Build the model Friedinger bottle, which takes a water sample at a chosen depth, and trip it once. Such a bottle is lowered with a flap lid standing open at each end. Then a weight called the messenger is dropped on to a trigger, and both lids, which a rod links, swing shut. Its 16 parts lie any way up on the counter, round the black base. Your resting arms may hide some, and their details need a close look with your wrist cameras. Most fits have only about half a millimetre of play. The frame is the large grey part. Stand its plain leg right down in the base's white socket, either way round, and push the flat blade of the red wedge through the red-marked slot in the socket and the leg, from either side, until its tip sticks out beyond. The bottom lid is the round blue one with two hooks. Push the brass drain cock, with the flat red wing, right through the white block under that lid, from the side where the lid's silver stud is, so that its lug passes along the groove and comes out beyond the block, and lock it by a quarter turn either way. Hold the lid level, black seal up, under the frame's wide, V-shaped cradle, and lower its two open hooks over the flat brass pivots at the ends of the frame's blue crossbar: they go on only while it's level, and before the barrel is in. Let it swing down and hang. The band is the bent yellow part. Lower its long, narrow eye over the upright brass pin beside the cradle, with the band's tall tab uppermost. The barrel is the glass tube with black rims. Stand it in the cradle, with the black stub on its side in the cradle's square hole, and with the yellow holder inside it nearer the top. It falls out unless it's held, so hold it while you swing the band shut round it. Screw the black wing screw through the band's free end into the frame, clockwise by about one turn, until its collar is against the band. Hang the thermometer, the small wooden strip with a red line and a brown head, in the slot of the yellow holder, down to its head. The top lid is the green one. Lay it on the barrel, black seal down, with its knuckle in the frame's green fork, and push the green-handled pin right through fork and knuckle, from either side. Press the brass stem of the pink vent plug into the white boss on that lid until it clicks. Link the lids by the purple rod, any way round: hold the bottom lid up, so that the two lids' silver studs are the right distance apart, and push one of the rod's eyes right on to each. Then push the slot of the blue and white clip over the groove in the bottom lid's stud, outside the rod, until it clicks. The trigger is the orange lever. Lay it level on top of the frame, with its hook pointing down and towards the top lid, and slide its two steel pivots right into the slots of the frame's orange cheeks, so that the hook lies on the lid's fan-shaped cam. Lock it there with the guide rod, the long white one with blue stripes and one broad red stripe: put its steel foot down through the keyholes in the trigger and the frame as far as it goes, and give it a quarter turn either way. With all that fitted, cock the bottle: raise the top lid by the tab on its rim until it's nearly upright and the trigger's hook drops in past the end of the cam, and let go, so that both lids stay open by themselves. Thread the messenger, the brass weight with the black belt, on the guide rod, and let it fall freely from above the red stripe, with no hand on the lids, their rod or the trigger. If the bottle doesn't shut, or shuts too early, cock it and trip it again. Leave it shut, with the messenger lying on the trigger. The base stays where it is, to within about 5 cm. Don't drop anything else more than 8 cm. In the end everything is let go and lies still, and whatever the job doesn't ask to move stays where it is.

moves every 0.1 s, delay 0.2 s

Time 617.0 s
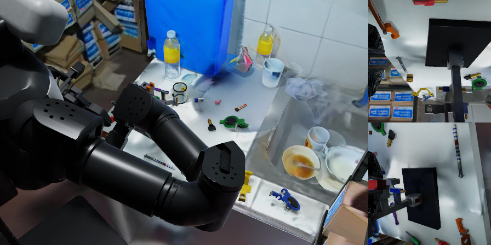C550 R478731445516582555416483551014e515665340 L443752457583542463535409477019e316701460

R478552518493501495490 L501500503
R480552519494501495490e480541544 L501500502
R481552520494502495490e476540540 L501500502
R485540514495502497490
